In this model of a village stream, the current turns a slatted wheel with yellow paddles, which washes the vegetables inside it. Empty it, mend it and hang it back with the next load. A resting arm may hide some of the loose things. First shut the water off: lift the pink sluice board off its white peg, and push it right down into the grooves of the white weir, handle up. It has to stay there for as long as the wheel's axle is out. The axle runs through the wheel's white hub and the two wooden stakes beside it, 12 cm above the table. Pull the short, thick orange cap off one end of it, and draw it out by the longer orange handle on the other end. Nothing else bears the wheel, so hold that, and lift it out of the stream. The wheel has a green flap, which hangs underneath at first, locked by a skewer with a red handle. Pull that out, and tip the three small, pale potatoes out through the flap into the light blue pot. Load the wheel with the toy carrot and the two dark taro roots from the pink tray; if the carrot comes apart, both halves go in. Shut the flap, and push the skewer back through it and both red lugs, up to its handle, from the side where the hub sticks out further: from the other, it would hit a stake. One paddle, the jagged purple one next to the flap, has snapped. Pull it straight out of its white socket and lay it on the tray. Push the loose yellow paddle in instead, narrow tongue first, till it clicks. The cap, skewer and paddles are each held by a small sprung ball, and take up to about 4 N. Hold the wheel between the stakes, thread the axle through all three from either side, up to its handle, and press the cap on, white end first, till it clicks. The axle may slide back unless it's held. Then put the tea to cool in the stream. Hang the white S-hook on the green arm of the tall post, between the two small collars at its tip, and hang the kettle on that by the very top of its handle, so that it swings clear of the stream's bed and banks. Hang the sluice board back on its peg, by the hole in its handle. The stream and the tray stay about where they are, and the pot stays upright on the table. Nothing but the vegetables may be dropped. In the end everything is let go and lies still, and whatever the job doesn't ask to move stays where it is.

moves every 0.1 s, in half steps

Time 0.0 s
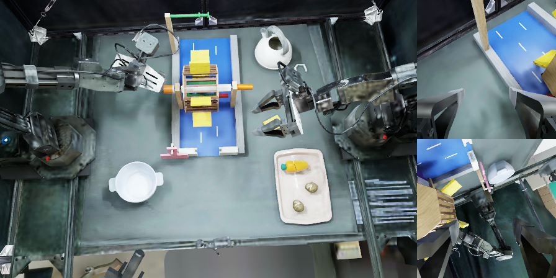C572 R526693322410542487496463407065 L455717377524577560413489549065

L482468475504492498495
L463434451510486495495
L475432430513484491492
L489448423513484491494
L498462422514484495500
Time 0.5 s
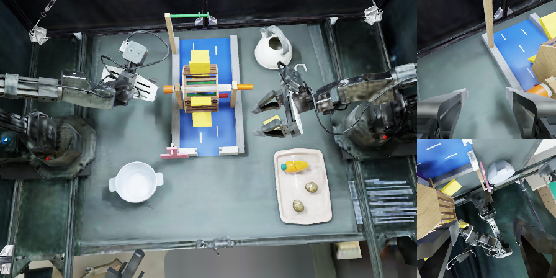C572 R526693322410542487496463407065 L450708365519572567408490537056

L506466422514484495500
L515468425515484493500
L520470423515484493500
L516478449510490495500
L518482447508490495493
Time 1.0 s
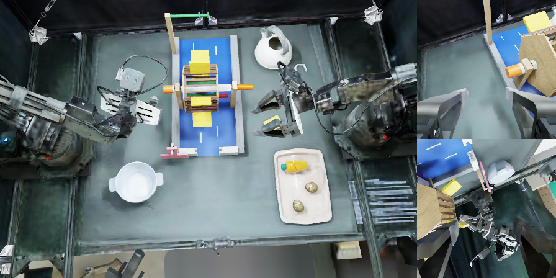C572 R526693322410542487496463407065 L452704350515565575404490527055

L522484439509486493493
L528484424511486493500
L520486445508492497500
L522490445508490497500
L529492438509486493500
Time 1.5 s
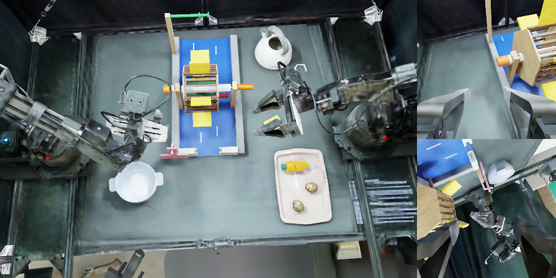C572 R526693322410542487496463407065 L456702336508559580402492516049

L535492424511486493500
L524494446506492496500
L526496448506490494500
L532496440507488492500
L535498426509488493500
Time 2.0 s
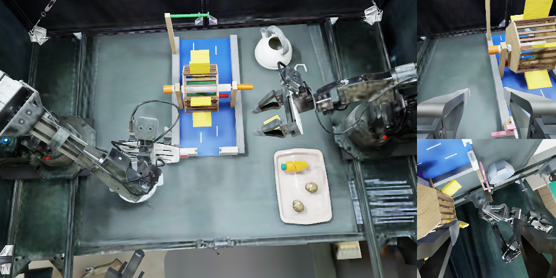C572 R526693322410542487496463407065 L462703323503554584400494507049

L526496446506492494500
L526510452506492494495
L530520452506490494495
L530522450506490494500
L521512461504494494500
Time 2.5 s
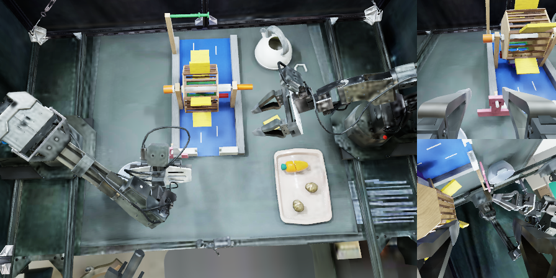C572 R526693322410542487496463407065 L467708312498549587400496500045

L516514477502496496500
L515520487
L513520491
L513516493498498494500
L511512493500498494500
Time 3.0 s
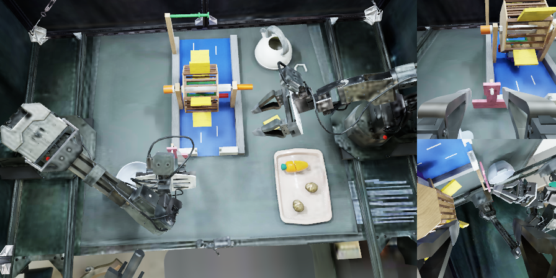C572 R526693322410542487496463407065 L469713310497548588400496498045

L510508495
L510506495
L510506495
L510506495498498496500
L508502497
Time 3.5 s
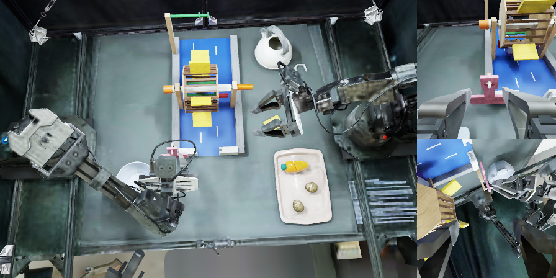C572 R526693322410542487496463407065 L470717309497547588400497498045

L506496496
L506492496
L506490498
L506490498
L504490498
L504490500
L502492500
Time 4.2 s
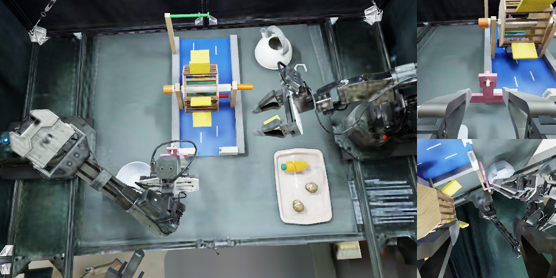C572 R526693322410542487496463407065 L471717309497548588400497498045

L502492500
L502494500
L502494500
L500496502
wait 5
L499506510
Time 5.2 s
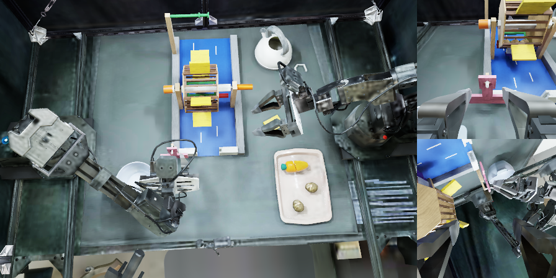C572 R526693322410542487496463407065 L471716309497548588400498497045

L498514522
L496518532500500500500
L495520538
L496514526
L495508512
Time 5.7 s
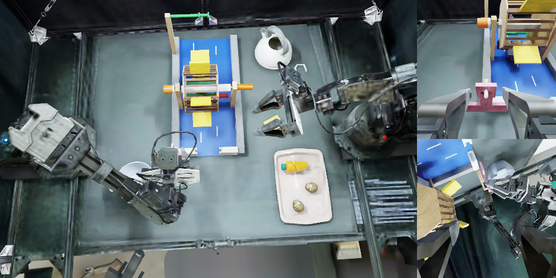C572 R526693322410542487496463407065 L471719314497549587400499497045

L496504504
L496504502
L496504502500502500471
L496504502500502500471
L498502500500502500483
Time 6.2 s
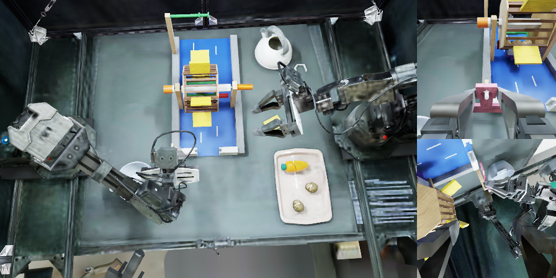C572 R526693322410542487496463407065 L471719315498549587400500497027

L496502500500500502489
L498502500500500502489
L498502500500500500489
L497498492
L497494486
L500492474
L501490462
L503492454
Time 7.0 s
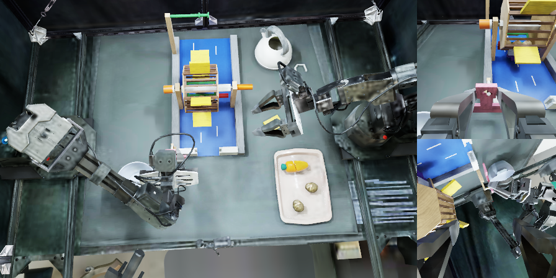C572 R526693322410542487496463407065 L470717312497549587400500497027

L506496450
L523488462
L542478475
L560478504502500502490
L572482527506500500490
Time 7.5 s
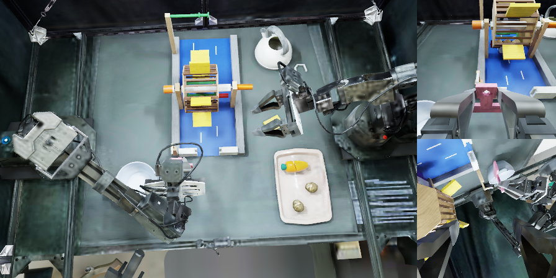C572 R526693322410542487496463407065 L477713307498549587400500498027

L564488535
L560492536506498500490
L556496534
L552498534506500498490
L546498529
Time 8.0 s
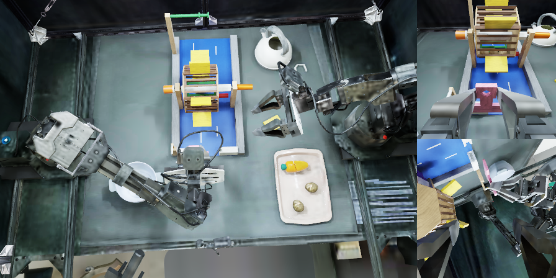C572 R526693322410542487496463407065 L487712314497545589400499497027

L533498518
L529504514
L527508510
L527510512
L523508512
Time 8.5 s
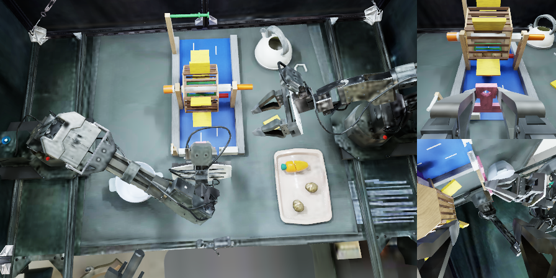C572 R526693322410542487496463407065 L492712317497545589400500497027

L523506510
L523508510502500500490
L523508510
L517506509
L512502505
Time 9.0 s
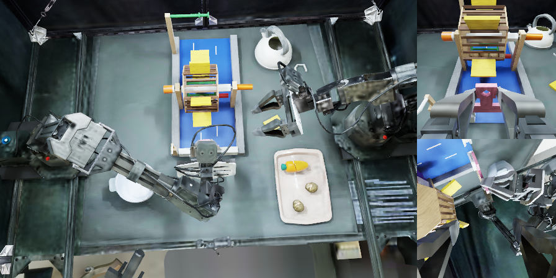C572 R526693322410542487496463407065 L494714319497544590400499497027

L512502501
L510502501
L510500501
L506500500
L504500502
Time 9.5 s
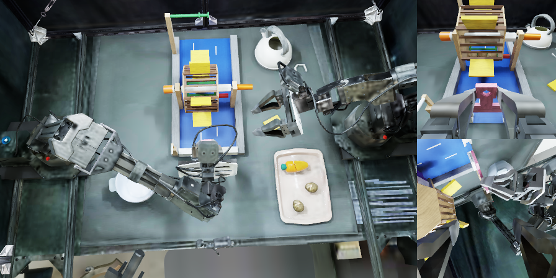C572 R526693322410542487496463407065 L495714319497544590400500497027

hold
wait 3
L502506500
L504516500
L504512500
L502506498
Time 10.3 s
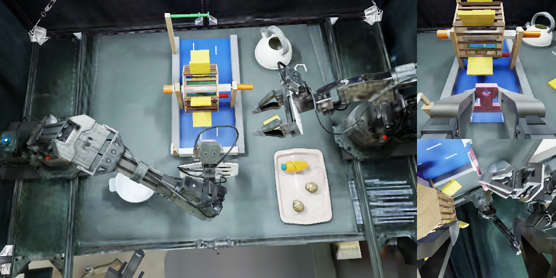C572 R526693322410542487496463407065 L496716319497544590400499498027

L500512498
L500522498
L500532498
L498538498
L496544500
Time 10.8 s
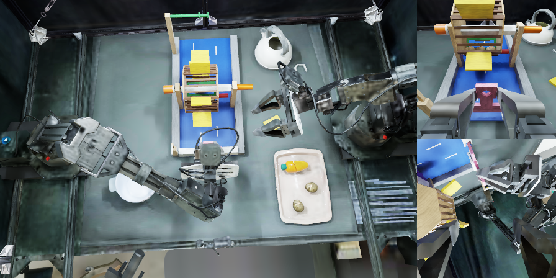C572 R526693322410542487496463407065 L496720319497544590400499497027

L496554500
L496538498
L496520500
L496510500
L496506500
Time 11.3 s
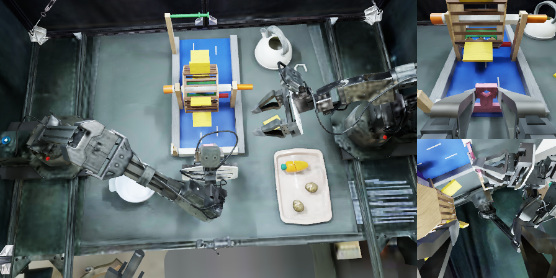C572 R526693322410542487496463407065 L496725319497544590400499497027

L496506500500502500517
L496506500500502500517
L496502500500500500512
L496498498
hold
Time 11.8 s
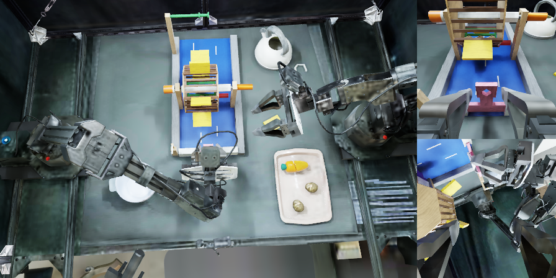C572 R526693322410542487496463407065 L496726319498544590400500498043

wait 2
L498480476500504500500
L495460454500506500500
L499462456500506498500
R496512506511502493500 L495444482498518496500
R491524513523504484500 L487430513498530496500
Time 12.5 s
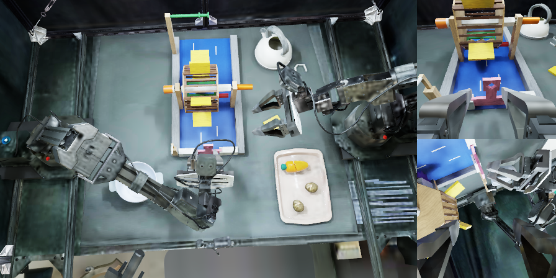C572 R526696323411545490493466406065 L494720315503543590400498505043

R489518509523502486500 L486434521498528496500
R485512511527502486492 L482438525500532496500
R483514517533504482492 L478438526500540498500
R484516521535504480492 L476434528498546496500
R484516523535504480495 L476440530498546496500
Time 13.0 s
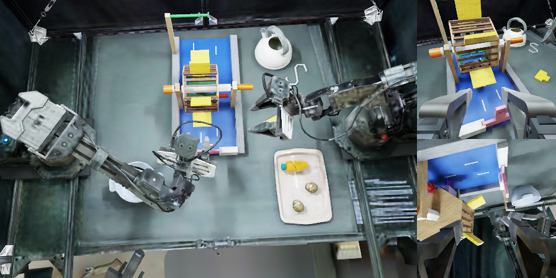C572 R525703327419559504486487402056 L490708321525543587404500528043

R488516529537506481494 L476450530498546496500
R488512529539506481495 L476456530498546496500
R490508531539504481494 L475464534498546498500
R490506531540504479495 L475470536498546498500
R492502531537504481494 L473478540498544496500
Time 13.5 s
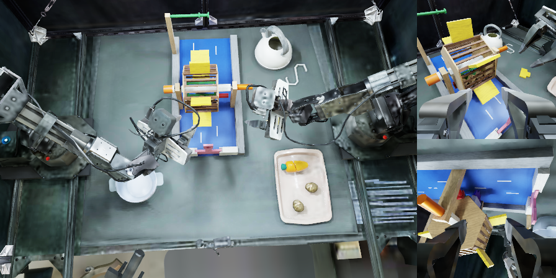C572 R525709335433569526482519404046 L484698328555544571420504559043

R492500531537504481495 L473480538498544496500
R494498532537504481494 L473488540502544498500
R494496532538506479500 L471494542504546500500
R496494530538504479500 L469504546506546502500
R496492530538504479500 L467508548508544505500
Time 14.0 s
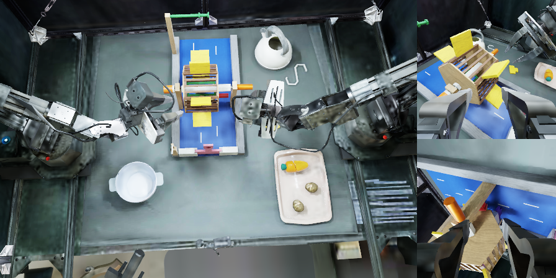C572 R527713344450570551485551415038 L477694338578542546447506584043

R496488528538504479500 L464522552509542513500
R496488528538504479500 L464530552511542517500
R496486524538504479500 L466540552508540523500
R496484524535504480500 L468546548506536527500
R493482514523502488500 L480536529502526522500
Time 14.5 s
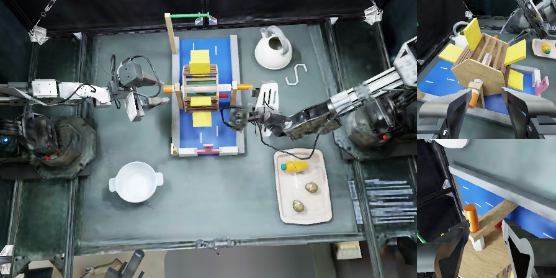C572 R528713351465563569494572431038 L469699349583549527471496596043

R493482510521500489500 L488532521497522518500
R493482510521500489500 L495530520495522520500
R493482510521502489500 L494526526493520518500
R492482505517500493500 L498516522495514512500
R490482499508500499500 L503512518495512510500
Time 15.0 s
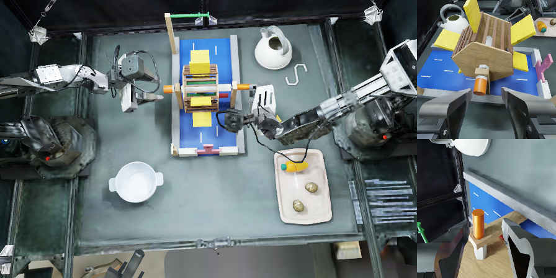C572 R529713354474556579502582442038 L465705354579560514487495599043

R488482497 L505512514493512510500
R488482495 L503512516493510510500
R490484495 L503510518493510510500
R490484495 L503510516495510510500
R492486495 L503510518495508508500
